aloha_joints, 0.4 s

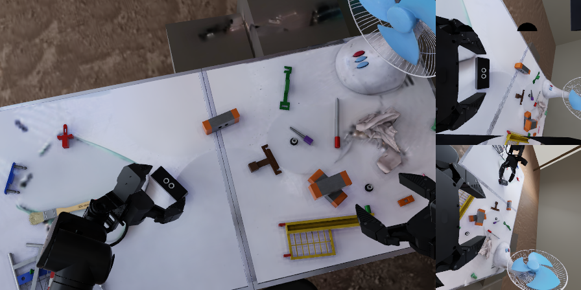R joints 68 -9 -48 -158 -35 36 27, 259 -347 218, 77 22 -60, 26 -97 -2, 108. L joints -18 31 -36 -96 7 37 -38, 461 37 23, 32 -63 -71, -89 -45 0, 108. Camera 150 21 1112, 32 -11 -94, -33 -94 0
[-0.308, 0.538, -0.622, -1.673, 0.129, 0.643, -0.657, 1.00, 1.194, -0.155, -0.842, -2.756, -0.606, 0.626, 0.479, 1.00]

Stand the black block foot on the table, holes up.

[-0.320, 0.510, -0.637, -1.628, 0.115, 0.623, -0.647, 1.00, 1.194, -0.155, -0.842, -2.756, -0.606, 0.626, 0.479, 1.00]
